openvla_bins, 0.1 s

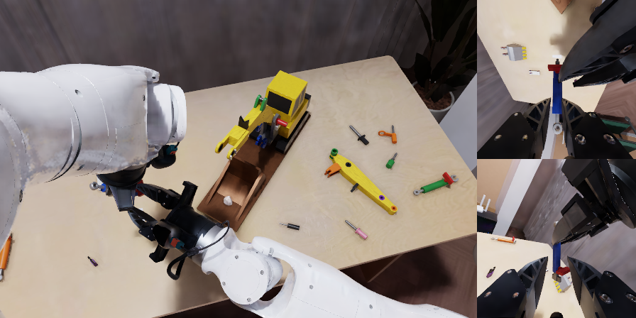R -184 72 677, -85 -40 35, 40 -91 -7, 33. L -230 50 661, -42 43 80, 24 90 -36, 16. Camera 819, 0 -54 -84

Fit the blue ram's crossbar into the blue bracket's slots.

128 128 128 128 128 128 102 128 128 128 128 128 128 0
